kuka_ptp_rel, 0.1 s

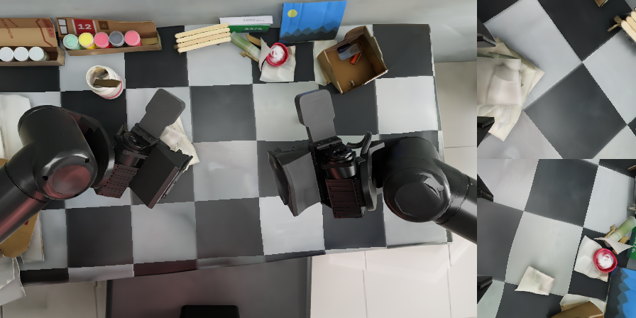R joints -24 -63 58 -123 -111 38 -61, 320 -199 134, 29 6 -95, 20 -98 0, 75. L joints -32 34 -60 -102 84 70 41, 358 72 74, 22 -20 -95, -66 -75 0, 74. Camera 301 -29 872, 1 -7 -100, -10 -99 7

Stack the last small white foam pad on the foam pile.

R: GRIP(75.9)
L: PTP_REL {A1 0.01, A2 0.05, A3 0.03, A4 -0.01, A5 0.04, A6 -0.04, A7 0.02}
L: GRIP(75.1)
